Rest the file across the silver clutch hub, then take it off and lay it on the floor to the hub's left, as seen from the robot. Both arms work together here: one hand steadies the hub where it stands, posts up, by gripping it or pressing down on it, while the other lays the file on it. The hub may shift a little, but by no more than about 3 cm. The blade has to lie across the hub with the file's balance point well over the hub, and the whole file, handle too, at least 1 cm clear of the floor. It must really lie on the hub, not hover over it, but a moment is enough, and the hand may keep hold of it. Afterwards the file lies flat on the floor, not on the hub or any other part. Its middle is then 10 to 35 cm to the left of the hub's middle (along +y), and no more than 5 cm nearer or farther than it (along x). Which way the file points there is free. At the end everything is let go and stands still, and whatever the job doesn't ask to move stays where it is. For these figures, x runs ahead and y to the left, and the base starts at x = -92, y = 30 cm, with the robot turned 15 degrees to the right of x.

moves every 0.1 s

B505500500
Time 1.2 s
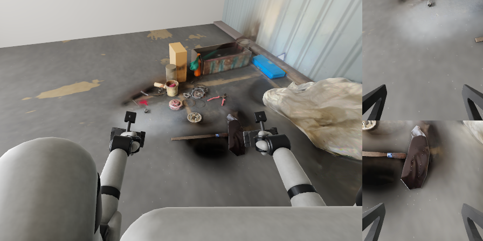C547 R585660384512568572598480503089e576605268 L440659381482567572597523502089e455605265

L502500501 B510500500
L502499501 B515500500
B518500500
L502500500 B520500500
L502500500 B520499500
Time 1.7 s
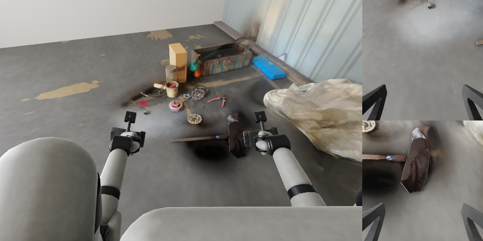C547 R585660384512568572598480503089e576605268 L440659381482567572597523502089e455605265

B520499499
B520499499
B519499500
B519499500
B519499500
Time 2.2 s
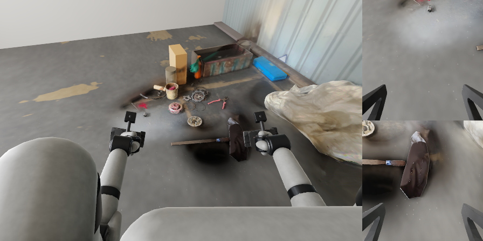C547 R585660384512568572598480503089e576605268 L440659381482567572597523502089e455605265

B520499500
B520499500
B520499499
B520499499
B520499500
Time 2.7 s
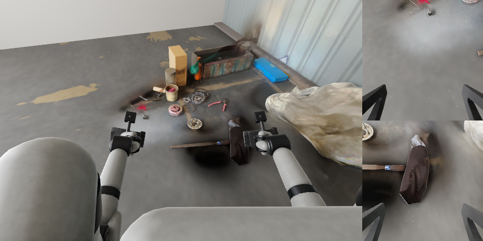C547 R585660384512568572598480503089e576605268 L440659381482567572597523502089e455605265

B519499500
B519499499
B519499499
B519499500
B520499500
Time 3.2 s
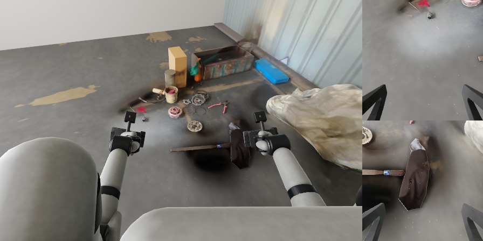C547 R585660384512568572598480503089e576605268 L440659381482567572597523502089e455605265

B520499499
B520499499
B520499500
B520499500
B520499500
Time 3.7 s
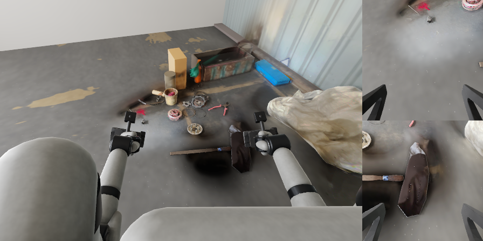C547 R585660384512568572598480503089e576605268 L440659381482567572597523502089e455605265

B520499500
B519499499
B519499499
B519499500
B519499500
